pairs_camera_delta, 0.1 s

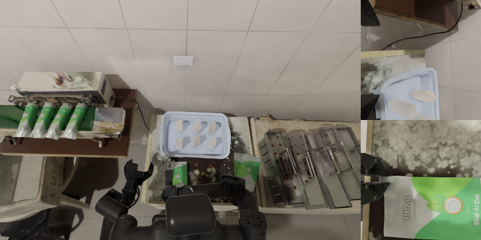R -60 477 1234, 0 43 90, 100 -1 0, 8. L -216 232 1127, 10 -46 88, 99 14 -4, 103. Camera 1340, 0 -46 -89

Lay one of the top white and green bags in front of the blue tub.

R: position x=-21 y=+3 z=+6 rotation rx=-0.2 ry=-0.4 rz=-0.5 grip=-8
